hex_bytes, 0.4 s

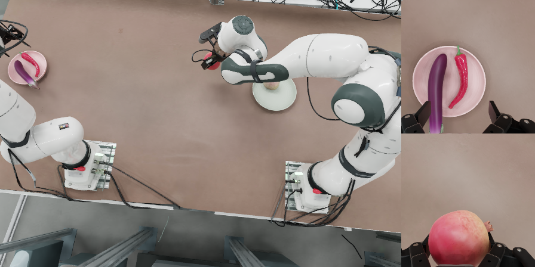R 60 969 604, -24 95 21, 80 7 60, 77. L -869 988 684, -1 100 3, 69 -1 72, 89. Camera 1136, 1 96 26, 100 -1 0

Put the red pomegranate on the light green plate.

5CB9B77387DB75A87C96D800800800800800800000
